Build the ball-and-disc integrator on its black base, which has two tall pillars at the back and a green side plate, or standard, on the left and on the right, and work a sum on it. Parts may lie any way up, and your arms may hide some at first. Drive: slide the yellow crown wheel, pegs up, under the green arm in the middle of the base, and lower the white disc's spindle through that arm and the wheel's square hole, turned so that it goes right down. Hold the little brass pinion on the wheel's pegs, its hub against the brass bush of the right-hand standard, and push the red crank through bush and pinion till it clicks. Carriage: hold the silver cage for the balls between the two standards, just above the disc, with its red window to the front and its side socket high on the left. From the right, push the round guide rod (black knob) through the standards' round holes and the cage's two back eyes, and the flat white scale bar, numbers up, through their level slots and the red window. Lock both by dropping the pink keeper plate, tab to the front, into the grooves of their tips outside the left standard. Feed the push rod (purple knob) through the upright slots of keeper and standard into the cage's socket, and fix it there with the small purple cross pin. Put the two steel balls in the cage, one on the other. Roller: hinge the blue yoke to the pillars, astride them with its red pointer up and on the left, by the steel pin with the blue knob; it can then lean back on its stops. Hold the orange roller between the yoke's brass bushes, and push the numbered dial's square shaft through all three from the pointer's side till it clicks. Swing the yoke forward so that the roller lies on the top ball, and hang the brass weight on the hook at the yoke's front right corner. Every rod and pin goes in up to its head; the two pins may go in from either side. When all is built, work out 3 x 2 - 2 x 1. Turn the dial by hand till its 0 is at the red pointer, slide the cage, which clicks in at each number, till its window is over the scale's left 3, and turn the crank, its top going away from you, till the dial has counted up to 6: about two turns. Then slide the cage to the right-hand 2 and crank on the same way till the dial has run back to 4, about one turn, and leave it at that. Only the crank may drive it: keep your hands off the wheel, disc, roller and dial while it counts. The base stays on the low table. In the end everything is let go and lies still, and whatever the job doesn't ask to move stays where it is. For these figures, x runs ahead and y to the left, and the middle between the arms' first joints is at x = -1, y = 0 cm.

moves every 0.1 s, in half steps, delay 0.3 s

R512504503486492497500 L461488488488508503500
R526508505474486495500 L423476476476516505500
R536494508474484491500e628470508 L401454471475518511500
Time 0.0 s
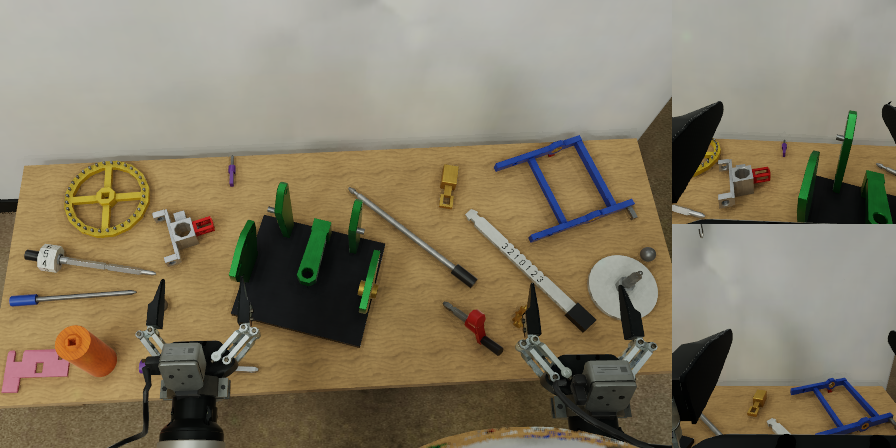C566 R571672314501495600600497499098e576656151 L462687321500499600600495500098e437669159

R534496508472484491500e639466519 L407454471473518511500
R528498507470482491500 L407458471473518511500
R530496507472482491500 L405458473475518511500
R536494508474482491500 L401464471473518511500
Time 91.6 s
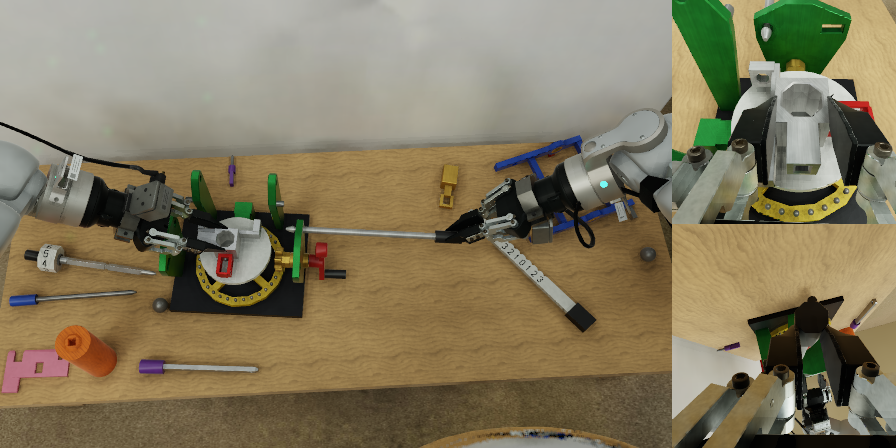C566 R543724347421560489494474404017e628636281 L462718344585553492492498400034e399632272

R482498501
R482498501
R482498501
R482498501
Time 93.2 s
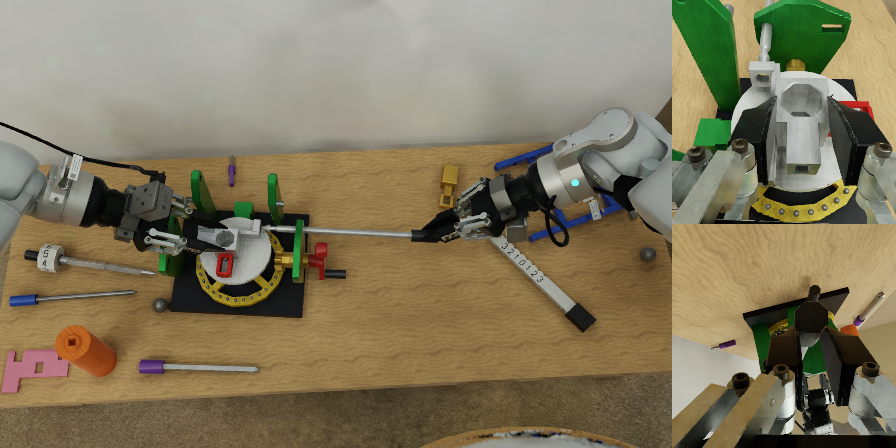C566 R534724347421560488494474404017e625637284 L462718344585553492492498400034e399632272

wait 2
R494496502 L496500500
R492496502 L492500502502498500490
R488498503 L494500502
R486498503
R484498503
R486498501
R486498501
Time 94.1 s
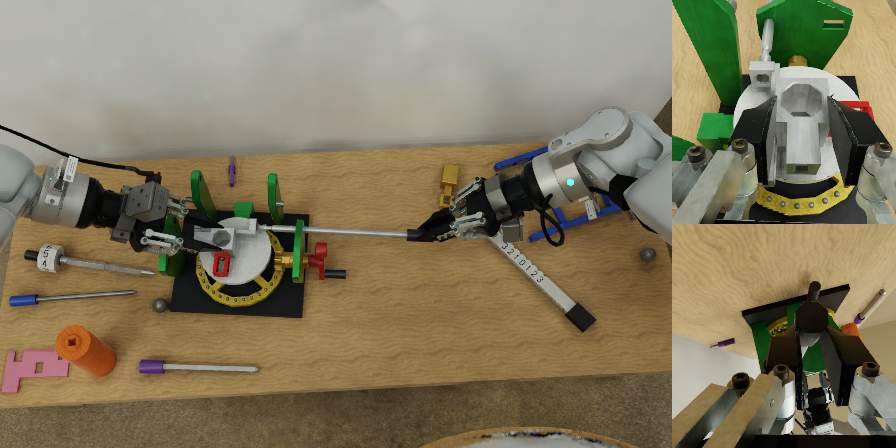C566 R533724347421560488494474404017e625637284 L461718344585553494493499400034e398632271

R486498503
R484498503
R486498503
R486500501
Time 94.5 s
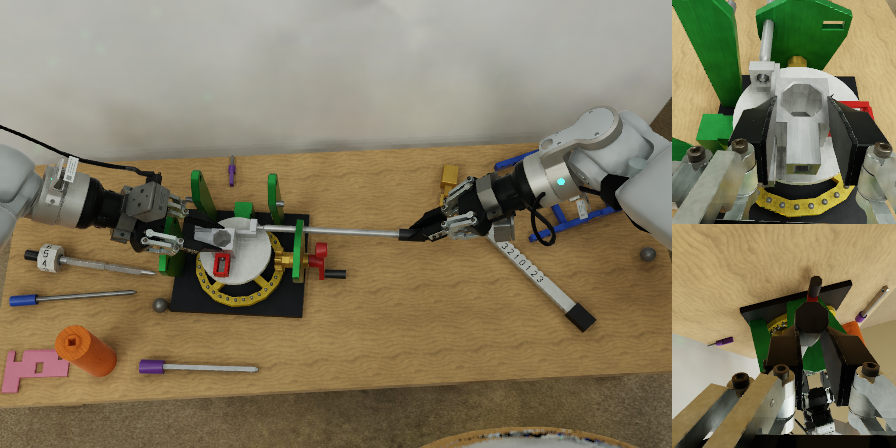C566 R529724348421560488494473404018e623638285 L461718344585553494493499400034e398632271

R486500501
R484498501
R488500501
R488500501
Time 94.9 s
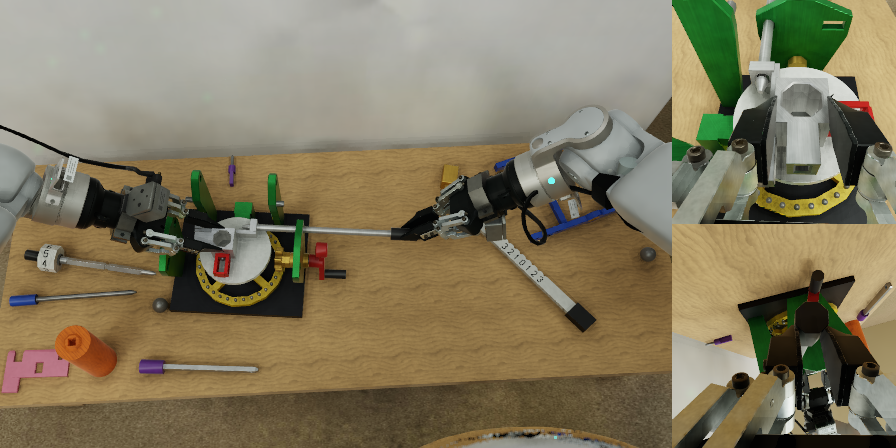C566 R527724348421560488494474404018e622638286 L461718344585553494493499400034e398632271

R486500503
R486500503
R486498503
R488498503
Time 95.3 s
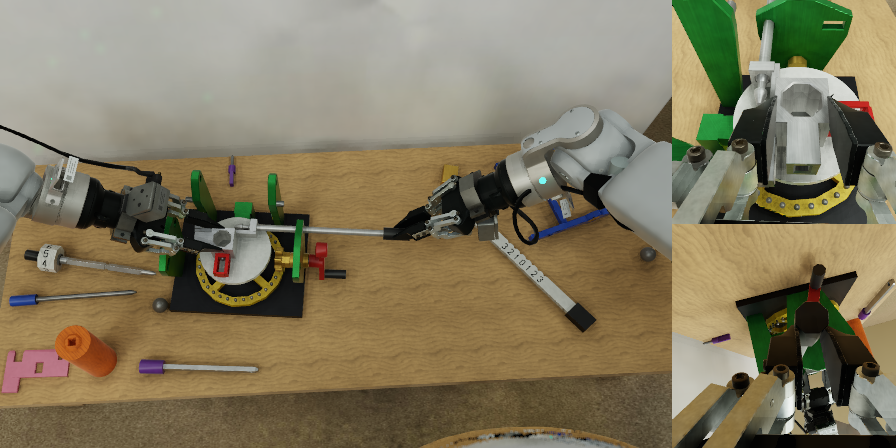C566 R524724348421560488494474404018e621639286 L461718344585553494493499400034e398632271

R486500501
R486500501
R486500501
R486500503
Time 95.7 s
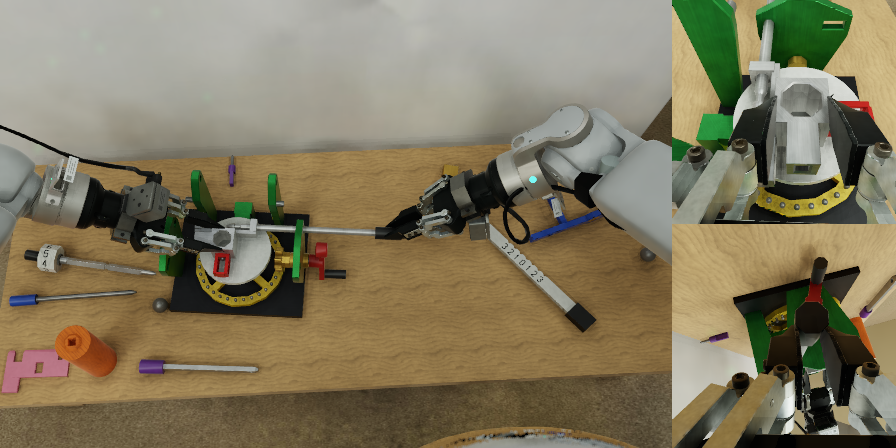C566 R521724348421560488494474404018e620639287 L461718344585553494493499400034e398632271

R486500503
R486500503
R488500501
R488500501
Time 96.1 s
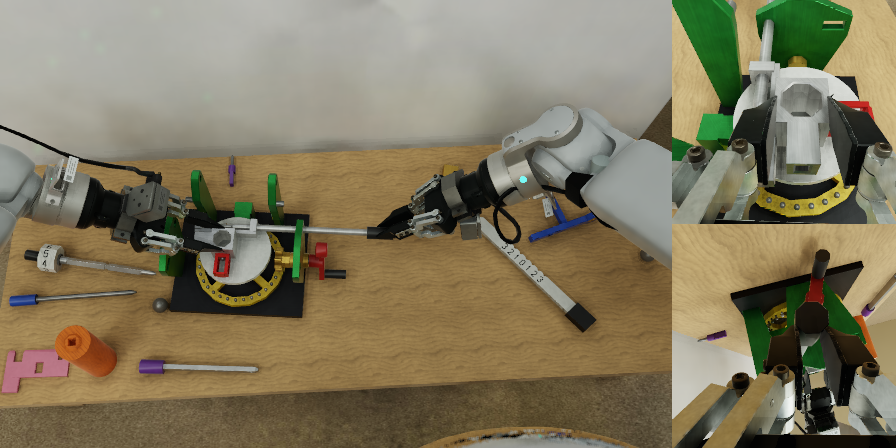C566 R517724348421560488494474404018e618640288 L461718344585553494493499400034e398632271

R488500503
R486500503
R486500503
R488500503
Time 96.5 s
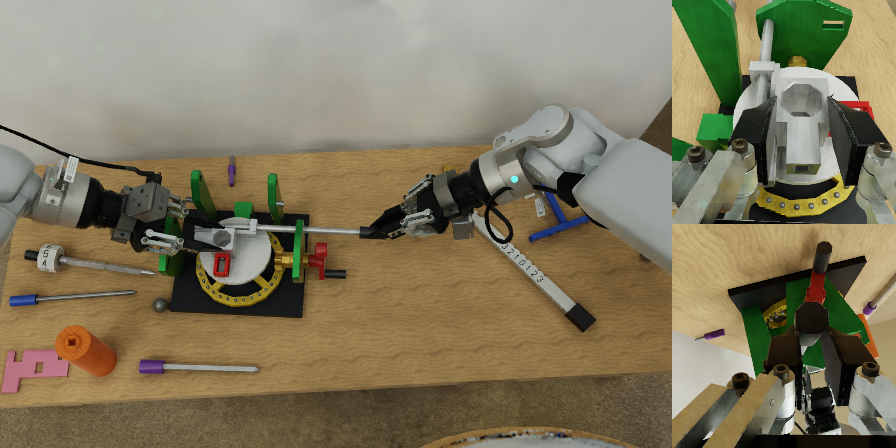C566 R514724348421560488494474404018e617640289 L461718344585553494493499400034e398632271

R488500503
R488500503
R486500501
R486500503
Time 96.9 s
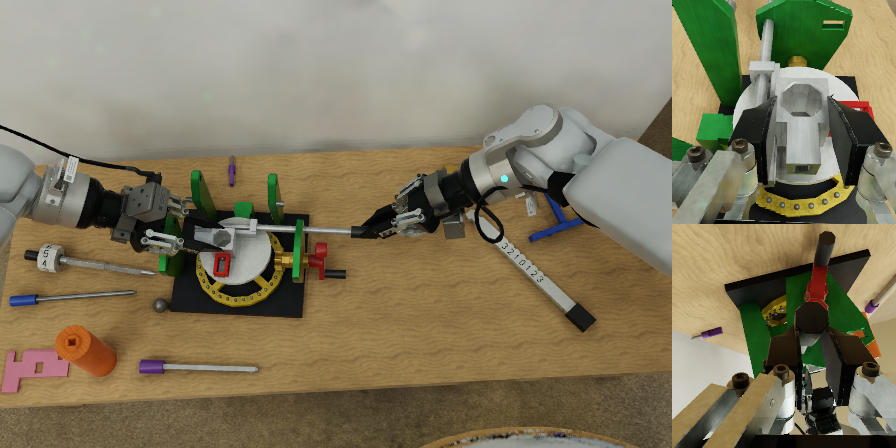C566 R512724349421560488494474404018e616640290 L461718344585553494493499400034e398632271

R484498503
R482498503
R484498503
R488498503
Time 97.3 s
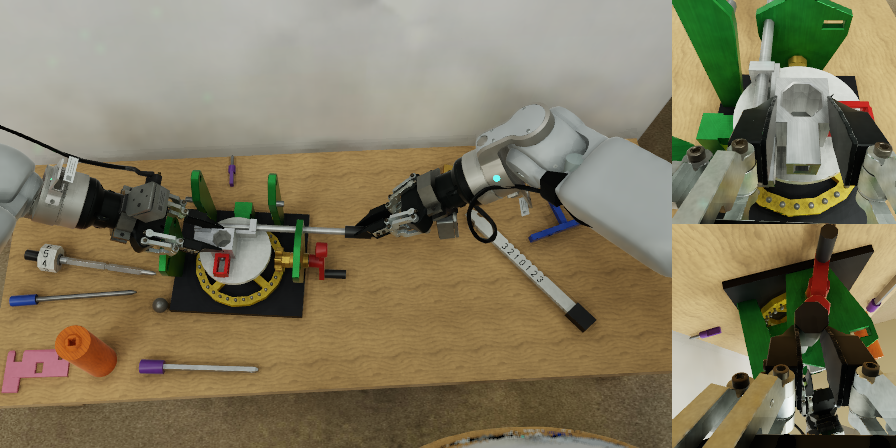C566 R509724349421560488494473404018e614641291 L461718344585553494493499400034e398632271

R486498503
R484498503
R484498503
R484498503
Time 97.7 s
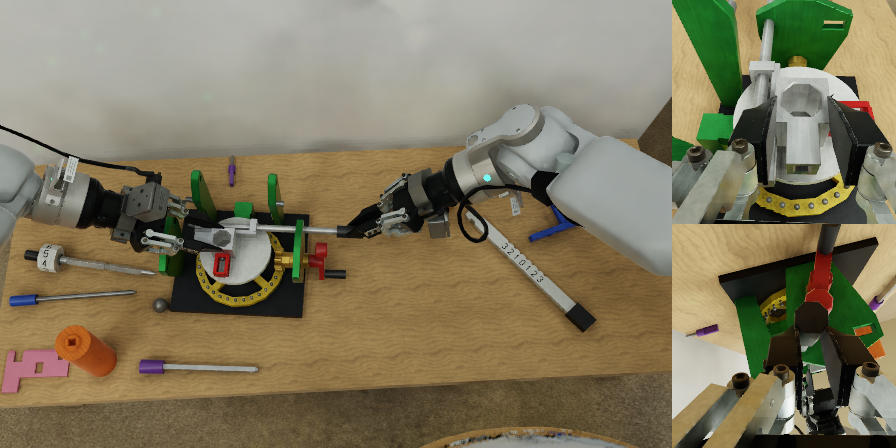C566 R506724349421560488494474404018e613641292 L461718344585553494493499400034e398632271

R486498503
R486498503
R484498503
R484498503
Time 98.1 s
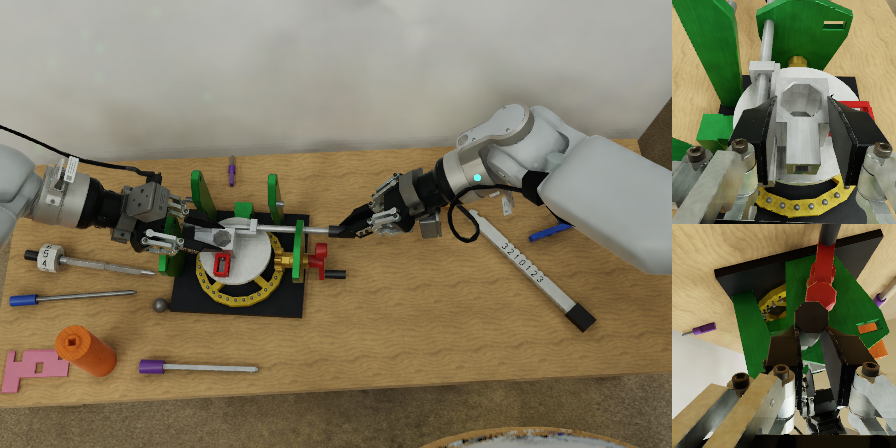C566 R503724349421560488494474404018e611642292 L461718344585553494493499400034e398632271

R484498505
R490498504
R490498504
R488498503
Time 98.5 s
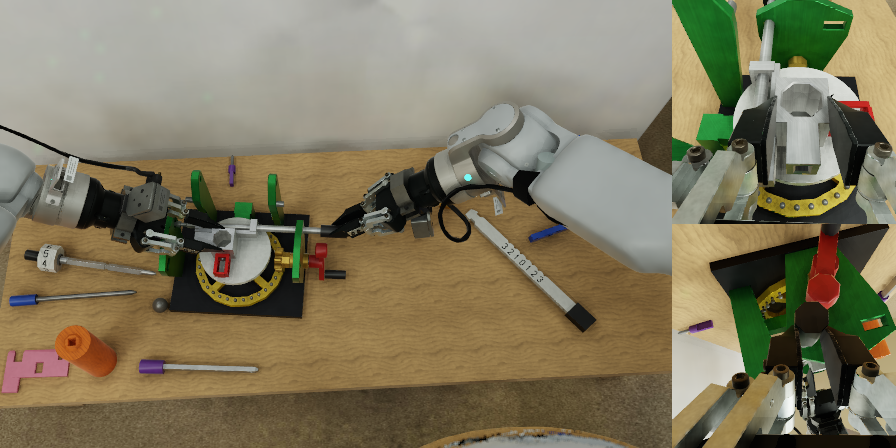C566 R500724349421560488494474404018e609642293 L461718344585553494493499400034e398632271

R484498505
R486498505
R486498505
R486498503
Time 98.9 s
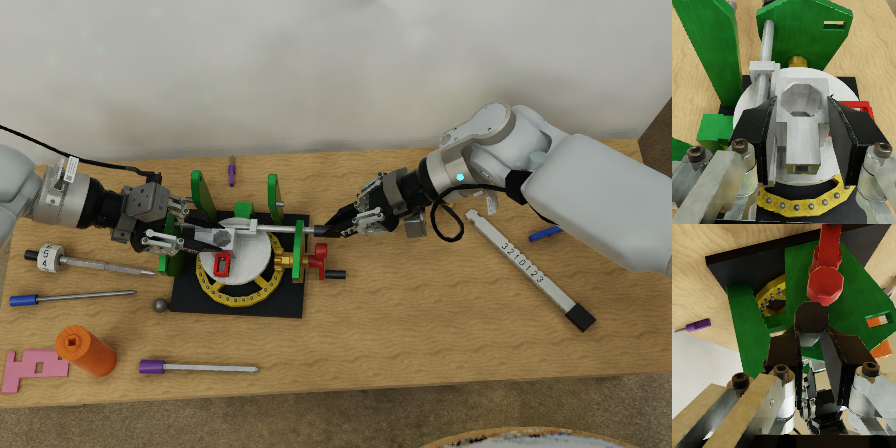C566 R497724349421560488494474404018e608643294 L461718344585553494493499400034e398632271

R490498504
R490496504
R488496505
R490498504
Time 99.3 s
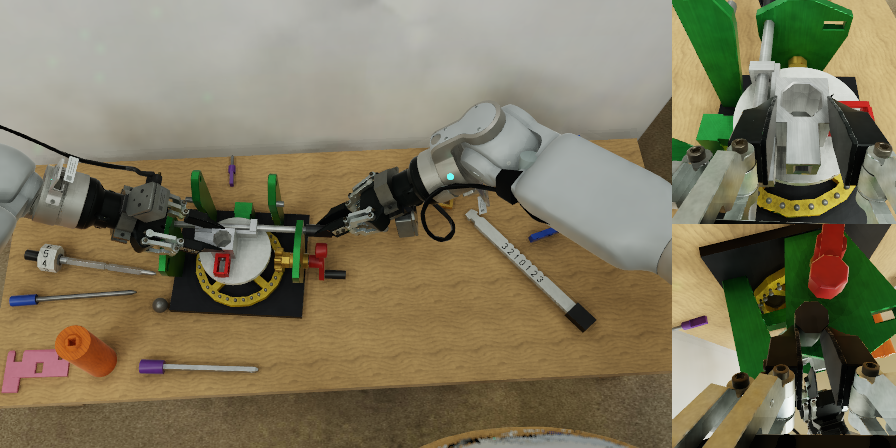C566 R495724349421560488494474404018e606643295 L461718344585553494493499400034e398632271

R494498504
R500500500
hold
hold
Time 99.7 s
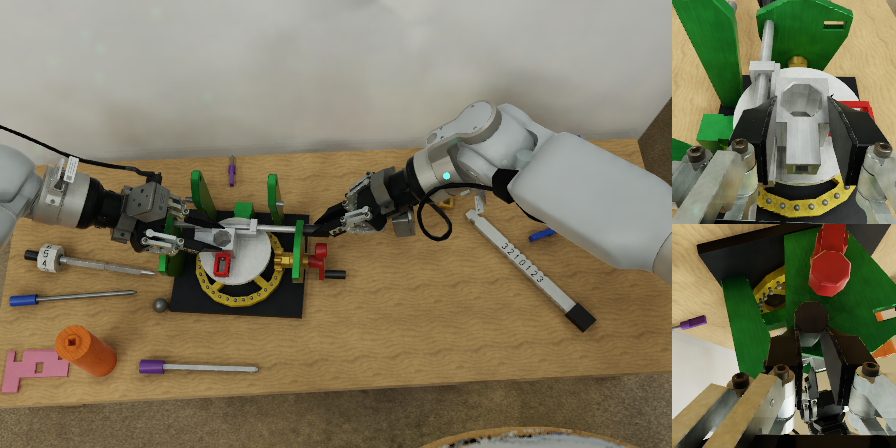C566 R494724349421560488494473404018e606643295 L461718344585553494493499400034e398632271

hold
hold
R500500502500500500514
R500500502500500500513
R500500500500500500511
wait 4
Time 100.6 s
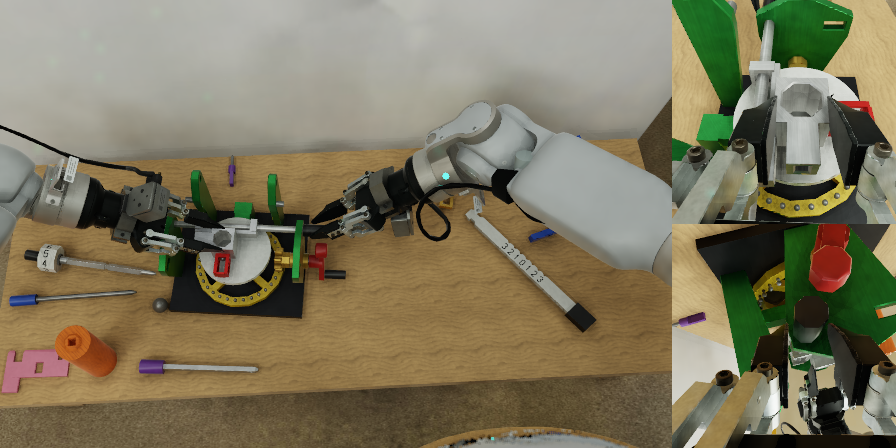C566 R494724350421560488494474404029e606643295 L461718344585553494493499400034e398632271

R530482503
R556460507
R584464502502508496500
R593478485504514496500
R602500461504518494516
R605514449506520492516
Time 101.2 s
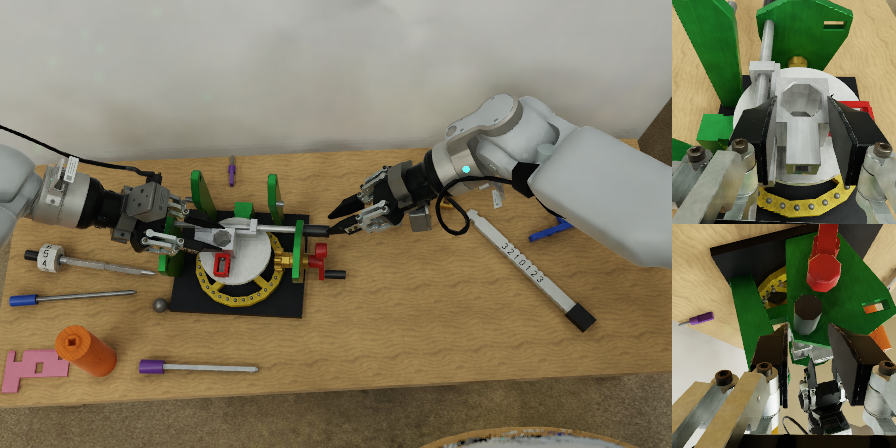C566 R504719351421561491491474404029e615639290 L461718344585553494493499400034e398632271

R603520441506520494512
R603520443506522494500
R605520445504522492500
R603518445504522492500
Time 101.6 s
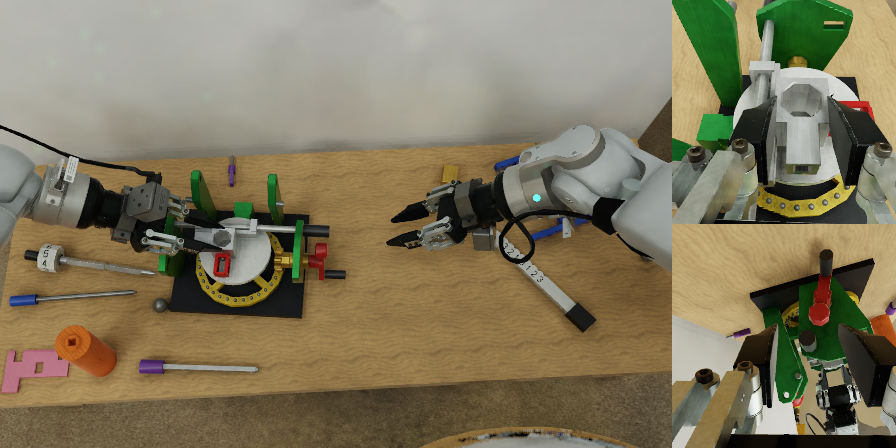C566 R525720346424565505476479405043e631634277 L461718344585553494493499400034e398632271

R605520447506524492500e553472400
R605524443506522492500e543468402
R605522447506522494500
R607522451506524494500
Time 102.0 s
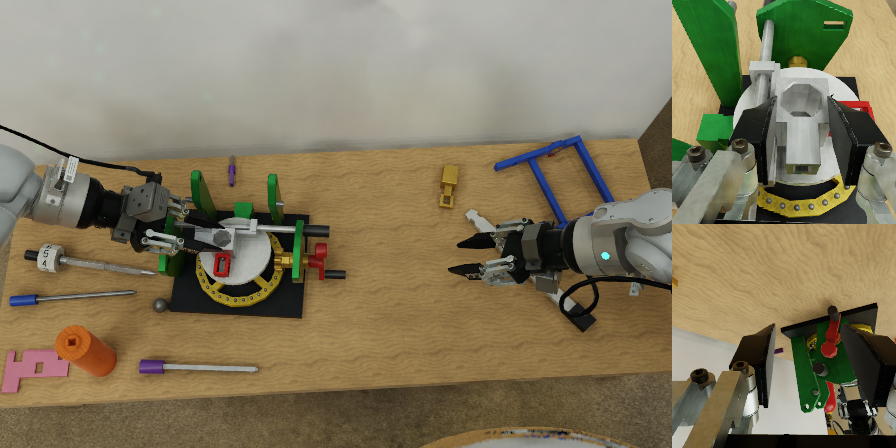C566 R549725337431569521459486410045e646628258 L461718344585553494493499400034e398632271

R611526449504524492500
R609528443504524492500
R607524449504524492500
R605528447502522492500
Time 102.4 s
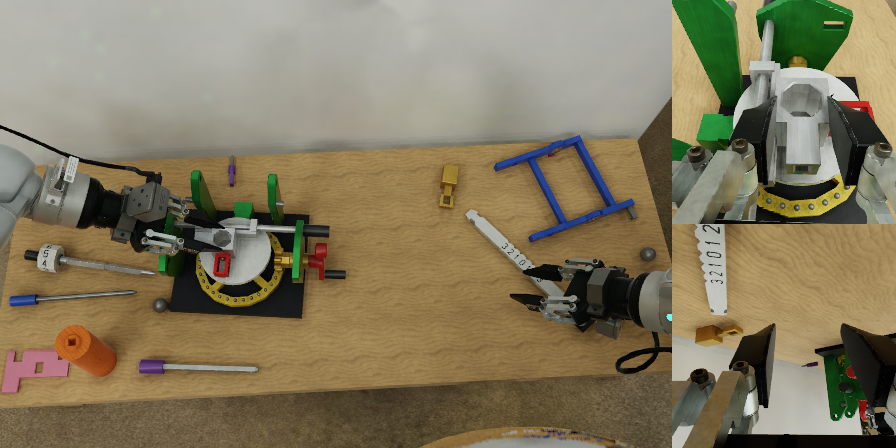C566 R572729328440570537443494418045e653619240 L461718344585553494493499400034e398632271

R584522458504518494500
R572520463502516494500
R547514474500510496500
R531510483500506498500
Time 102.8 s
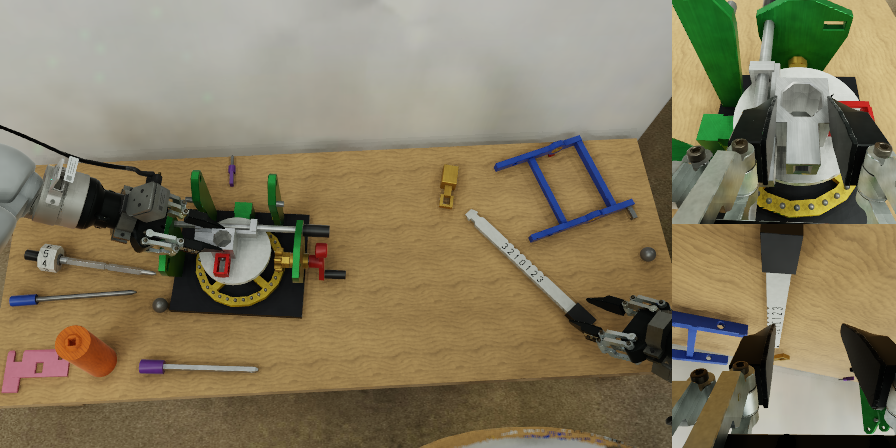C566 R594733320451571550430501429045e655610230 L461718344585553494493499400034e398632271

R514506493
R508504494
R504502498
hold
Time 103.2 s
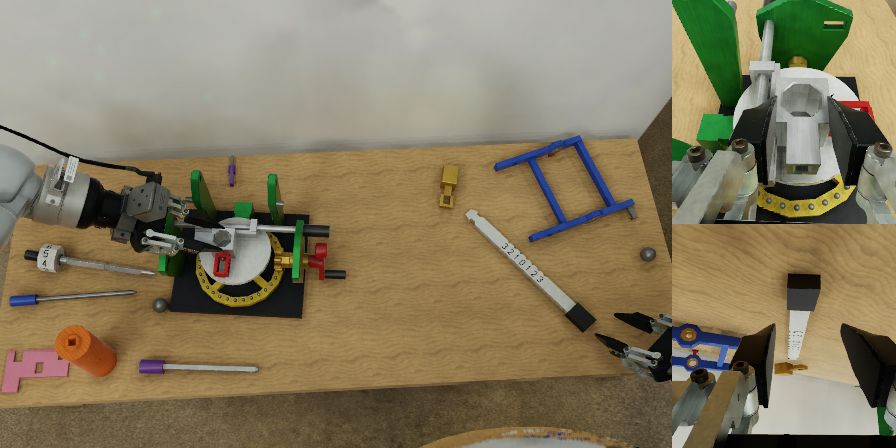C566 R602735316456572554425504433045e655607227 L461718344585553494493499400034e398632271

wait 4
R492520510498500502500
R485534519496500504500
R483534519496500506500
R491526518
R493522516
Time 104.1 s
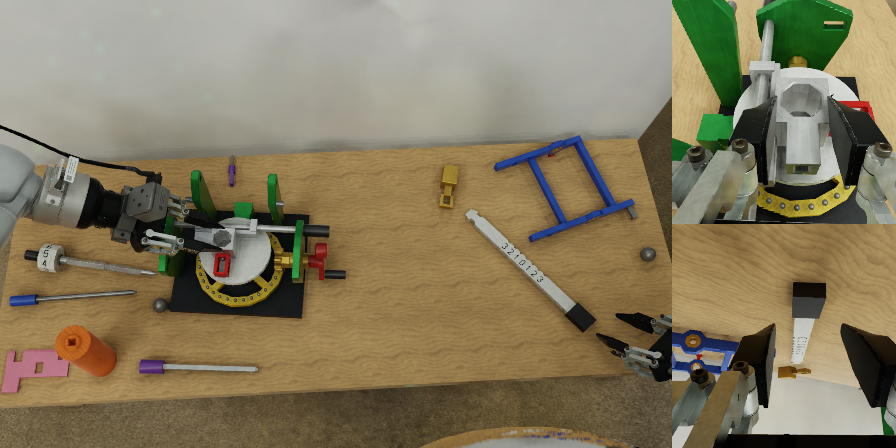C566 R601739317455572553425502434045e655610229 L461718344585553494493499400034e398632271

R489518511
R494512506
R496510506
R496512506
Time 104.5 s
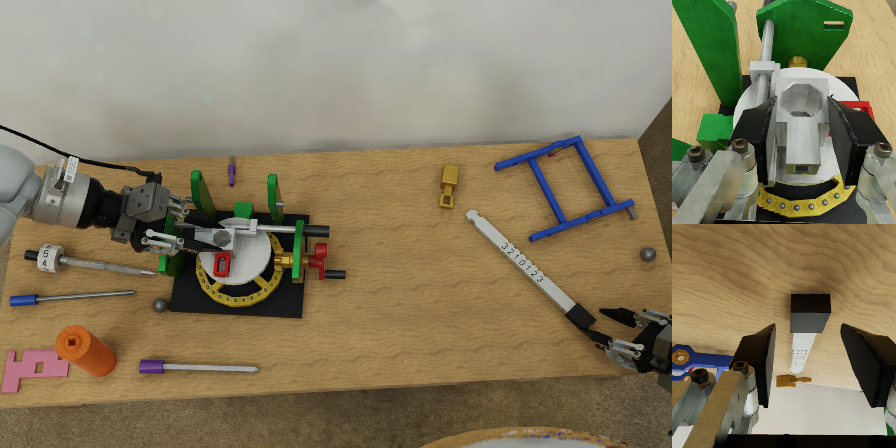C566 R599743321454572553425500434045e654615233 L461718344585553494493499400034e398632271

R492512508
R492512508
R494512508
R496508504498500500460
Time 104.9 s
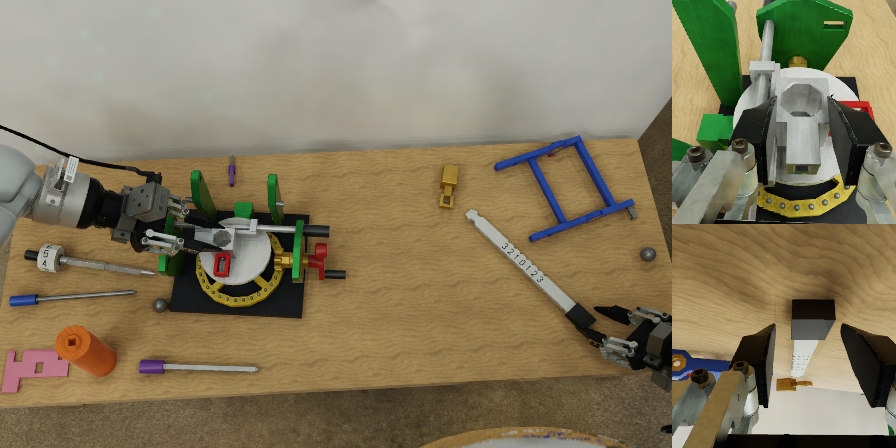C566 R598745322454572553425500434045e654617235 L461718344585553494493499400034e398632271

R498502500498500500460
R498500502500500500465
R498498502500500500476
R498498502500500500475
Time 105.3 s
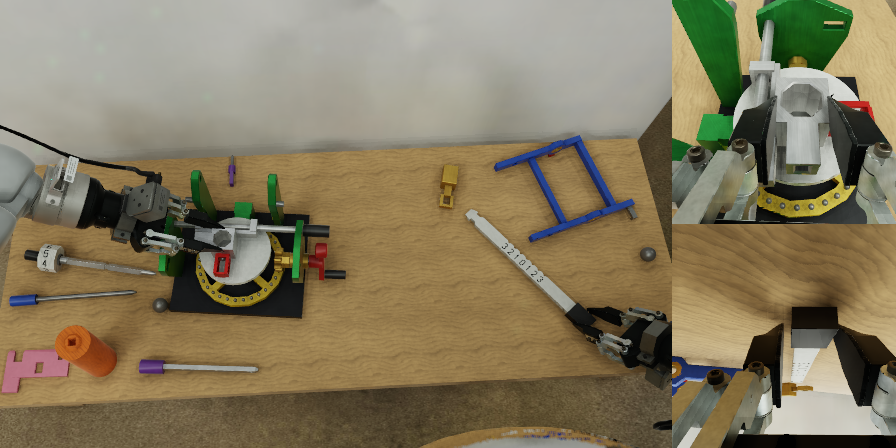C566 R598747322454572552425500434025e654618236 L461718344585553494493499400034e398632271

R498498502500500500475
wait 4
R498470502
R498442502
R465430512502482502490
R427438516502464502490
R405446527504454502490
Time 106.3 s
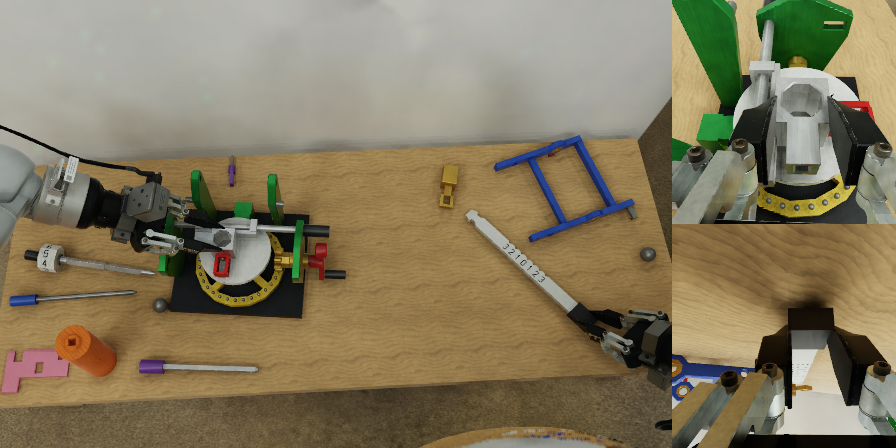C566 R598743322455573551424500434025e654617235 L461718344585553494493499400034e398632271

R392454529504448504490
R392458531502448504490
R400460533502448502490
R402460533504450502490
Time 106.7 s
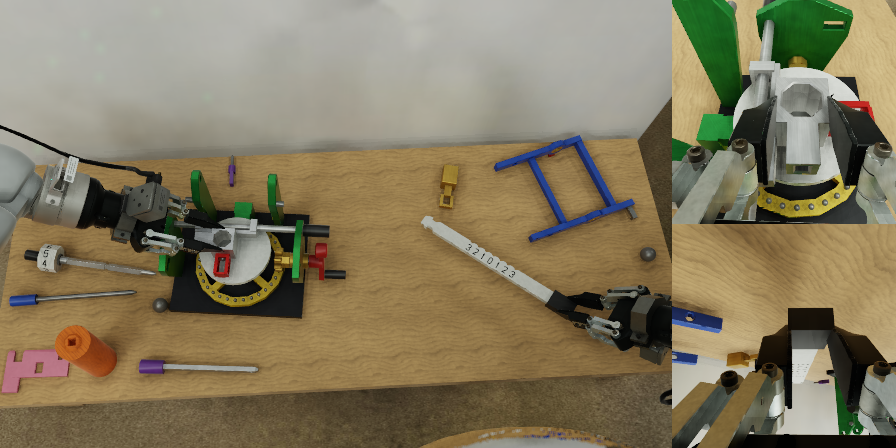C566 R579731324439572534450498414025e653617238 L461718344585553494493499400034e398632271

R404462533504452502490e466554574
R429480525504466500490e469546557
R447496521502482502490
R476512505498492500490
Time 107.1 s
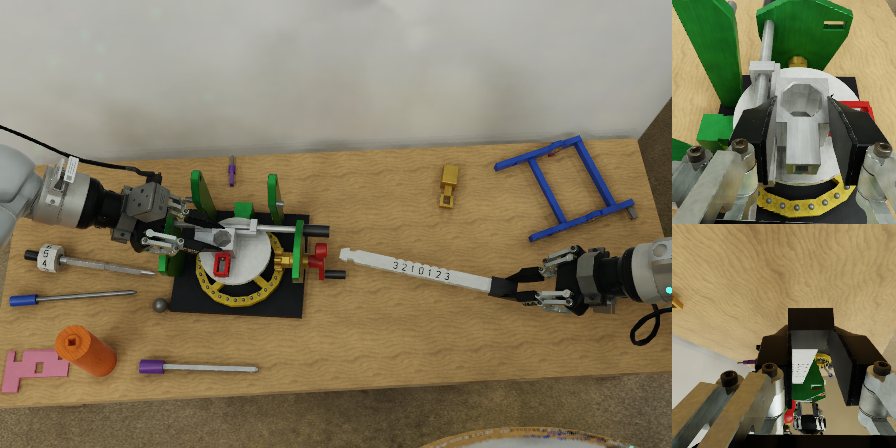C566 R561725327430571512482498402025e649625250 L461718344585553494493499400034e398632271

R488510505
R500508502
R500506500
R502504498
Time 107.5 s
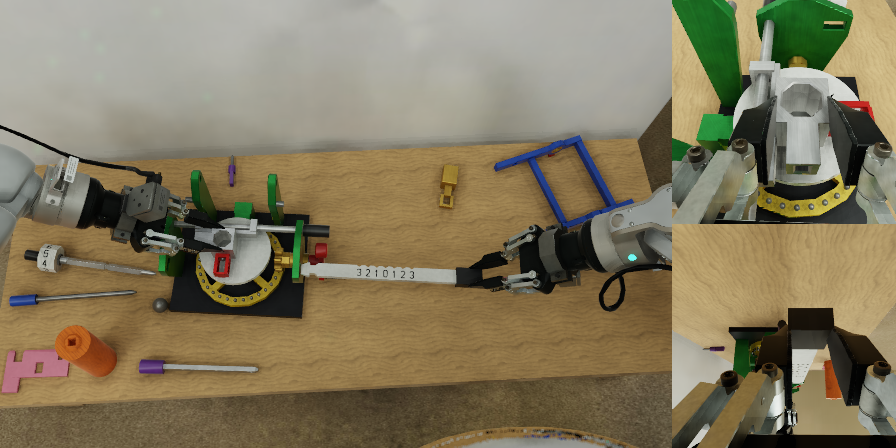C566 R551724330429570503495499400025e645632258 L461718344585553494493499400034e398632271

R502504498
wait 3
R498502500502502498490
R496502502 L500500500500502502490
R488500495
R486500499
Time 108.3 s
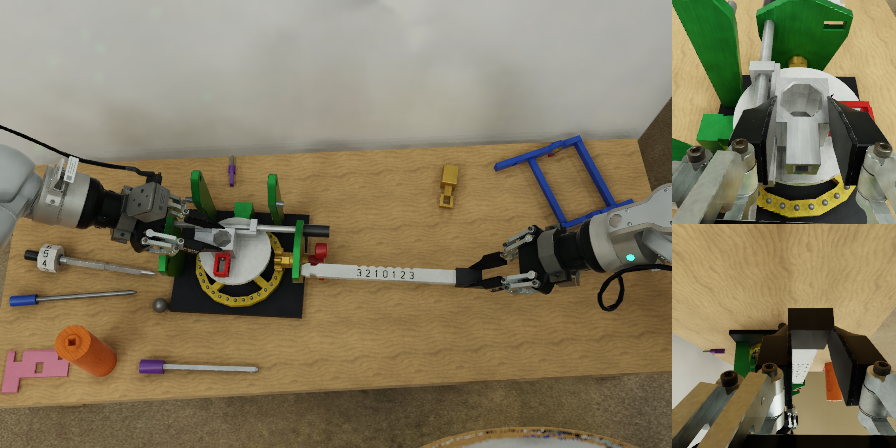C566 R551724331429571504494499400025e644632259 L461718344585553494493499400034e398632271

R480500499
R480498499
R482498501
R482498503
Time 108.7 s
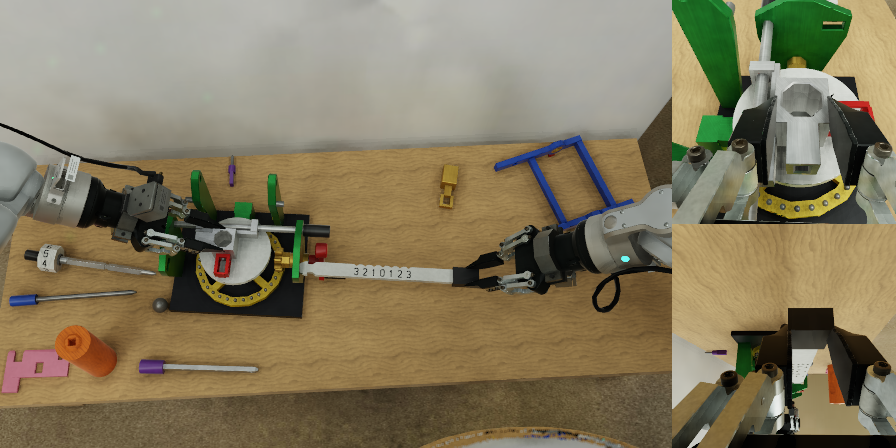C566 R549725331430571504494500400025e644632259 L462718344584553493492499400034e398632272

R482498503
R482498503
R482498503
R482496503
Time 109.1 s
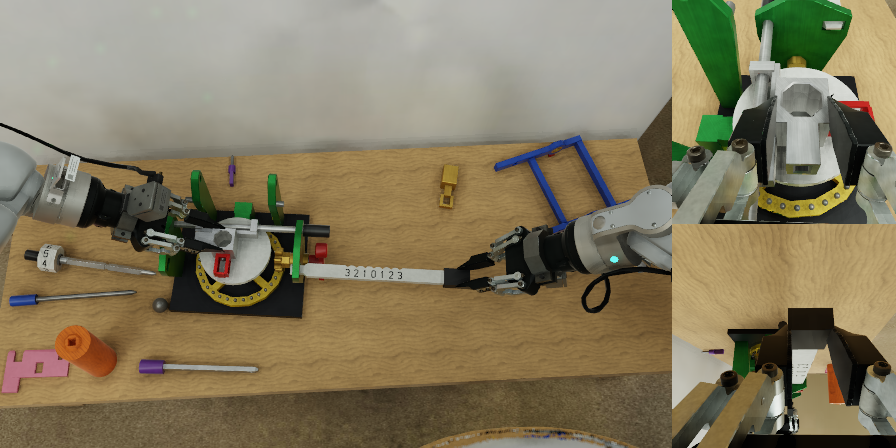C566 R546725330430571504494499400025e643633260 L461718344584553493492499400034e398632272

R482496503
R484496503
R484496503
R484496503
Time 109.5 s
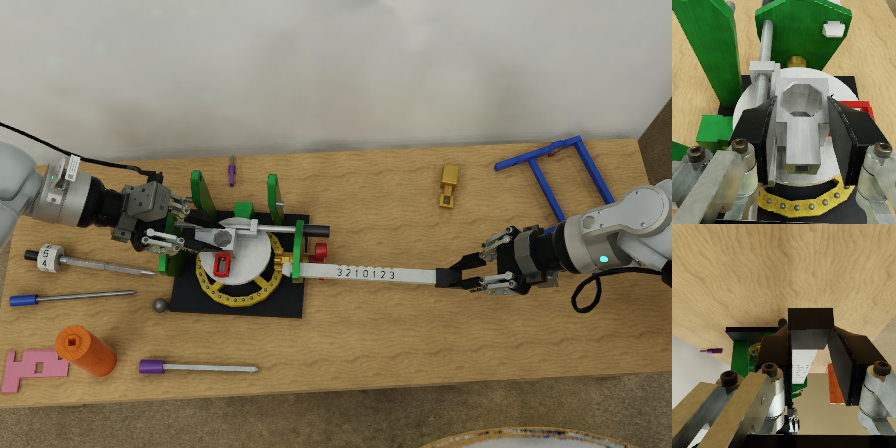C566 R543725331430571504494499400026e643634261 L461718344584553493492499400034e398632272

R482496503
R482496503
R482496503
R482496503
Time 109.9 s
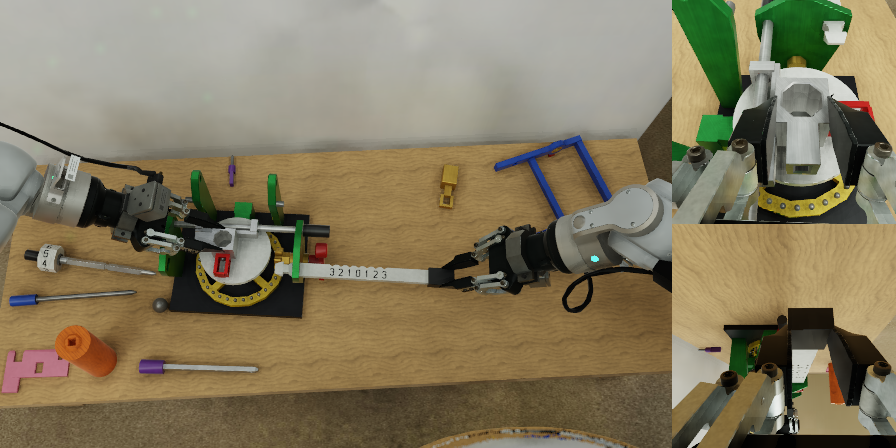C566 R541725331430571504494499400026e642635262 L461718344584553493492499400034e398632272

R482496503
R482496503
R482496503
R482496503
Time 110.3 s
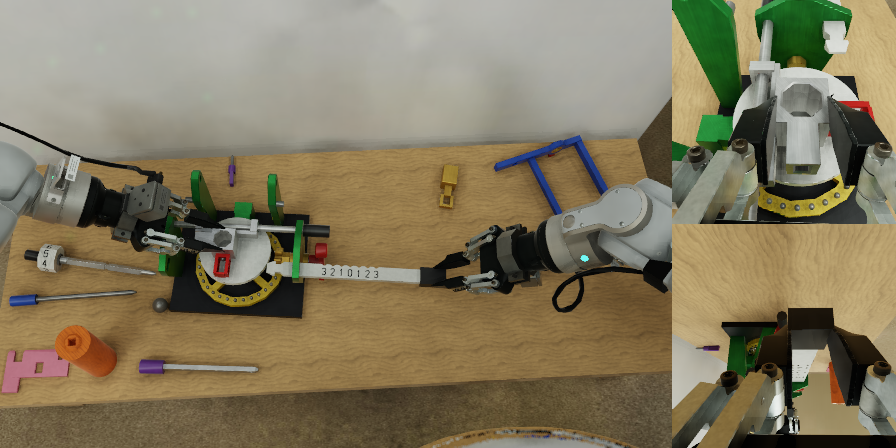C566 R537725331430571504494499400026e641636264 L461718344584553493492499400034e398632272

R482496503
R484496503
R484496503
R482496503
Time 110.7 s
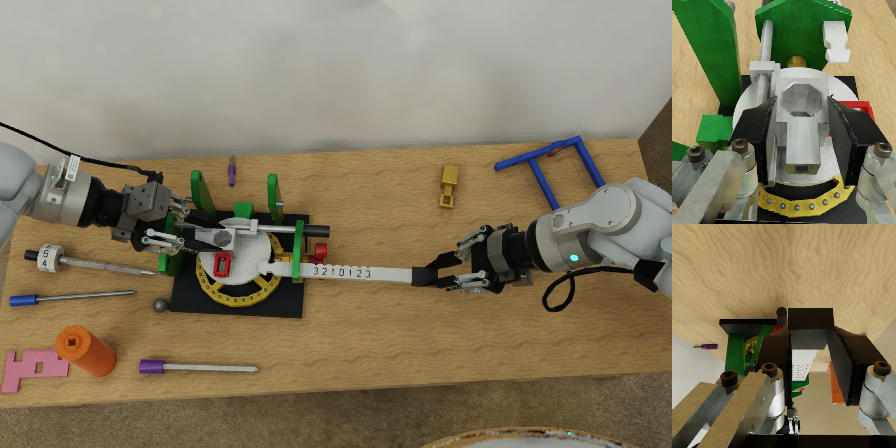C566 R535725331430571504494499400026e640636265 L461718344584553493492499400034e398632272

R482496503
R482496503
R482496503
R482496503
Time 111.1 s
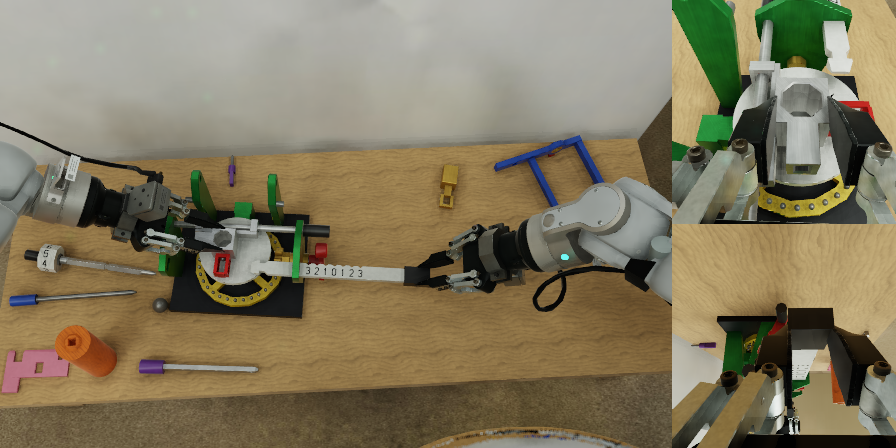C566 R531725331430571504494499400026e639637266 L461718344584553493492499400034e398632272

R482496503
R482496503
R482496503
R482496503
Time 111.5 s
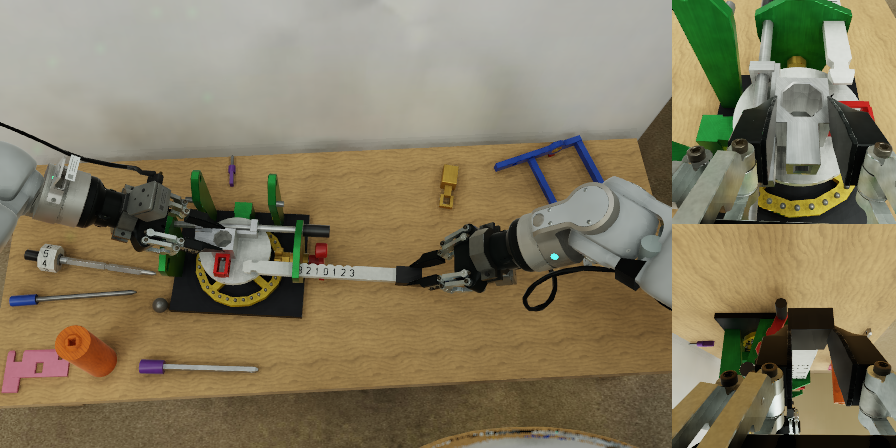C566 R529725331430571504494499400026e638638267 L461718344584553493492499400034e398632272

R482496503
R484496503
R484496503
R484496503
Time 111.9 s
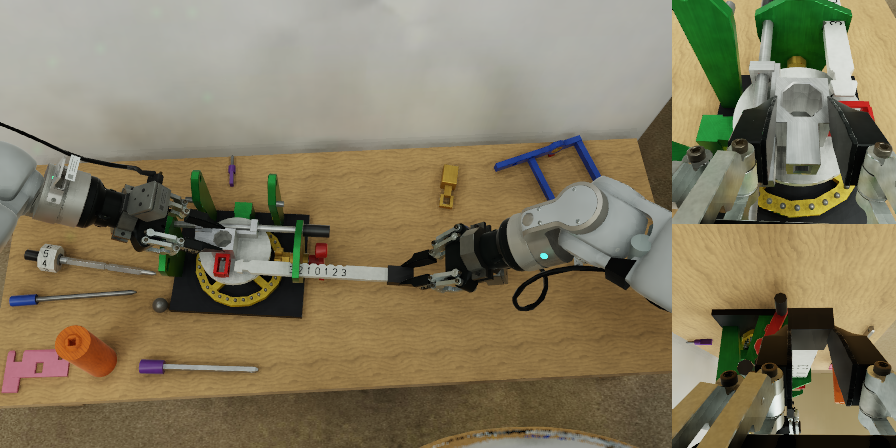C566 R526725332430571504494499400026e636639269 L461718344584553493492499400034e398632272

R482496503
R482496503
R482496503
R478496503 Le500492504
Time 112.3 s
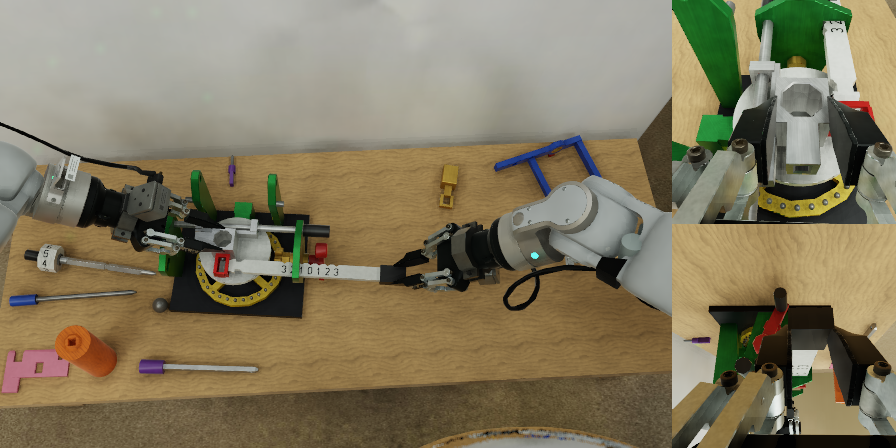C566 R523725332430571504494499400026e635640270 L461718344584553493492499400034e398632272

R500500500500500500490 L500500500
R500500500
hold
hold
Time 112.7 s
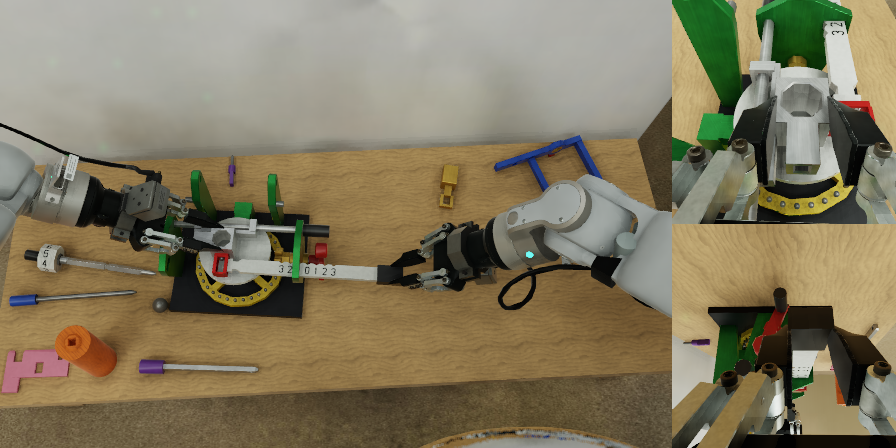C566 R522726332430572504493499400026e635640270 L461718344584553493493499400034e398631272

hold
R496498500500500498490
R492494500500502496490 L504500498502498500490
R486496499
R482496501
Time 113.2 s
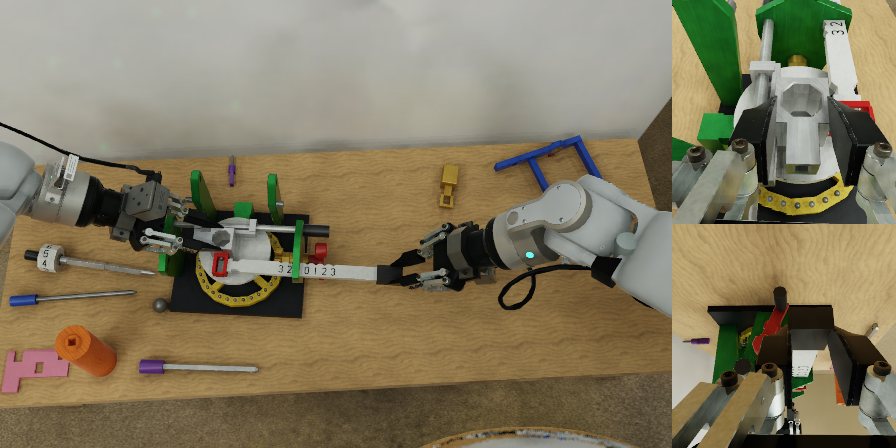C566 R522726332430572504494499400026e635640271 L461718344584553493492499400034e398631272

R500500500 L500500500
R500500500500500500490
hold
hold
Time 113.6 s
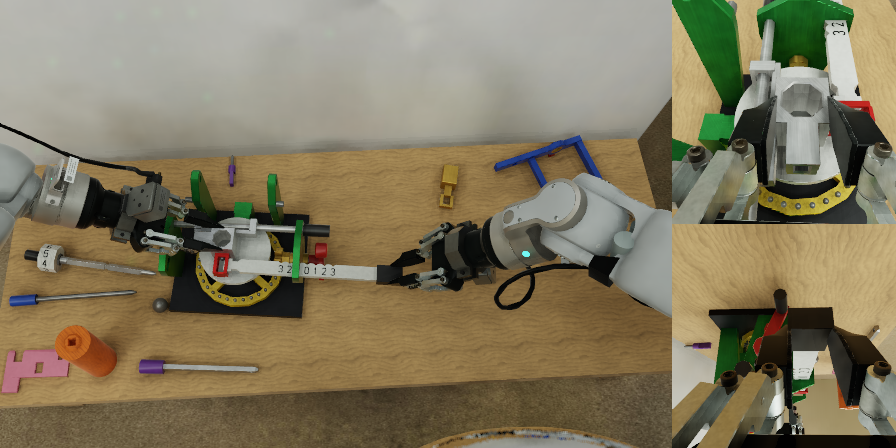C566 R522725332432573504492499400026e634640271 L461718344584554494493500400034e398630271

hold
hold
R502500500
R506500500
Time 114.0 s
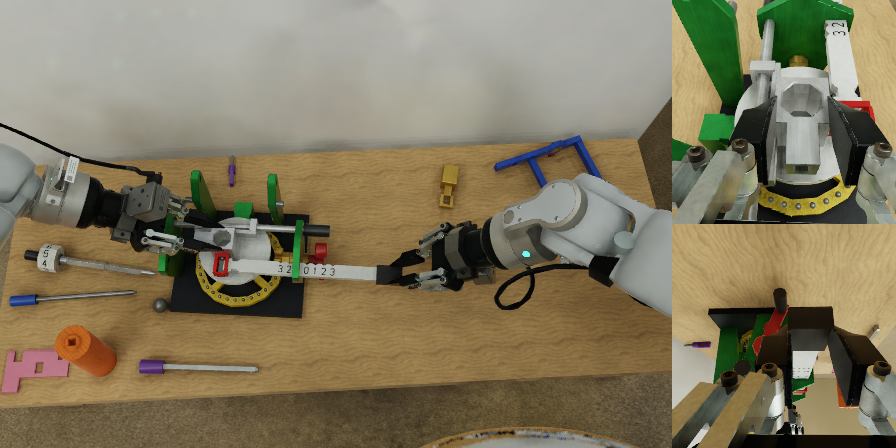C566 R522725332432573504493499400026e635640271 L461718344584554494493500400034e398630272

R506498500
R504496500
R502496500
R502496500
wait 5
R496500502
R492500502 L498500498
R486500501
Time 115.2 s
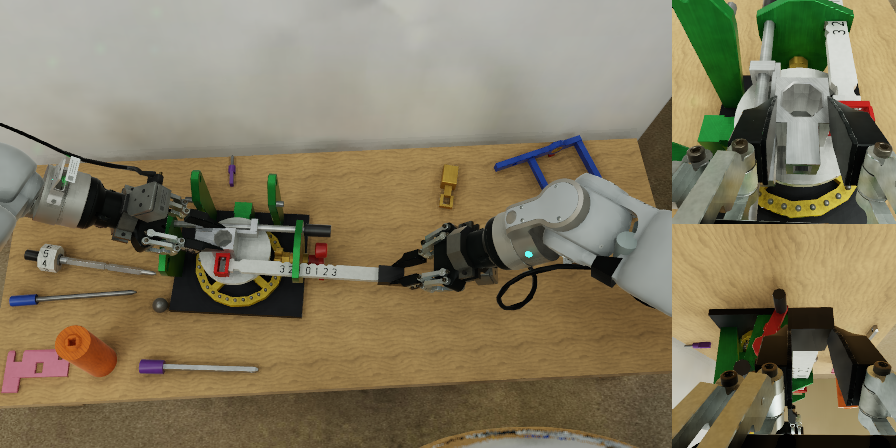C566 R523725332432573504492498400025e635640271 L462718344584554494493500400034e398631272

R484500503
R484500503
R480500503
R500500500 L500500500
R500500500500500500490
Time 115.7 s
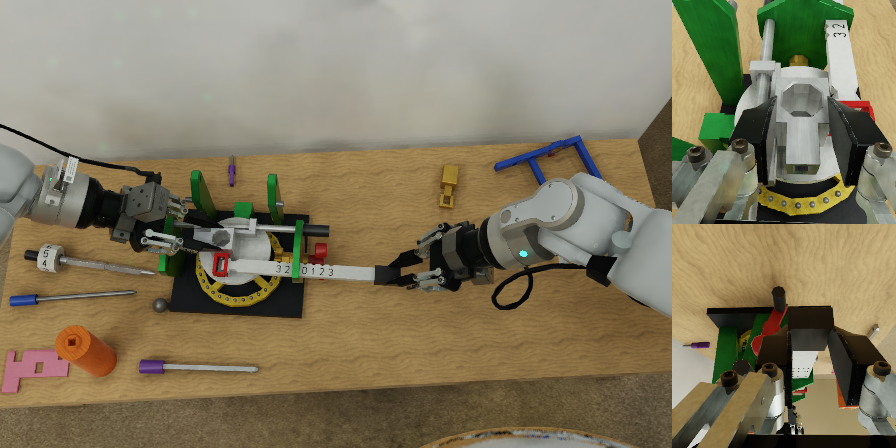C566 R521725332432574504492498400025e634640271 L461718344584554494494500400034e398630271

hold
hold
hold
hold
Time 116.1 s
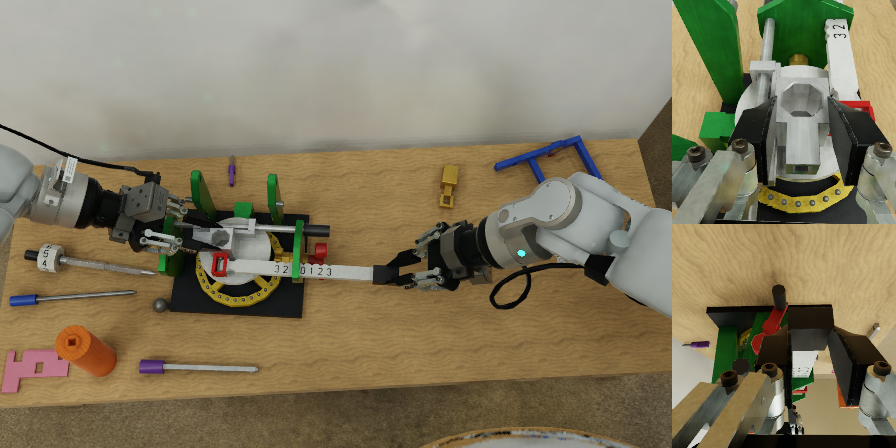C566 R521725332432574504492498400026e634640272 L461718344584554494493500400034e398630271

R496500502 L502500498
R494500502
R488500501
R484500503
R482500503
